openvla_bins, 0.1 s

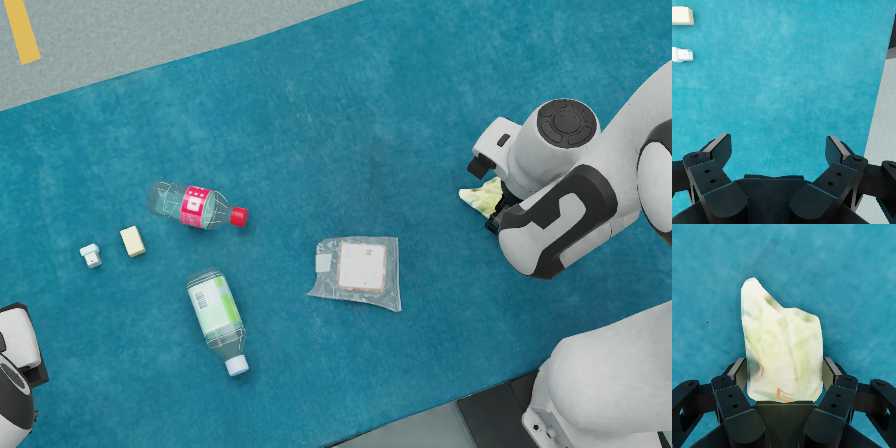R 277 -27 1235, 2 28 96, 63 -75 21, 68. L -398 199 980, 2 29 96, 39 88 -27, 85. Camera 1191, -1 -29 -96

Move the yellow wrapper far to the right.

128 127 123 128 128 128 83 128 128 128 128 128 128 254
